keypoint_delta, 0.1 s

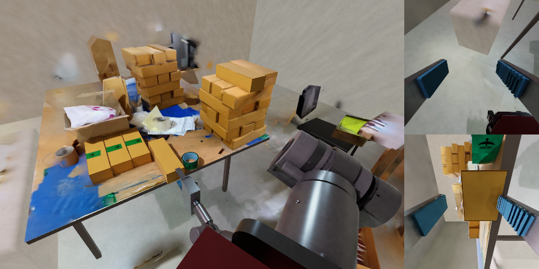R -106 686 623, -49 -1 87, -1 100 0, 74. L -616 733 -104, -61 67 41, 57 1 83, 74. Base. Head -55 35. Camera 735, 0 58 82, 100 0 0

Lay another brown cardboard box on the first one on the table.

R525478514501500501501500501 L500500500 B500500500 E500500
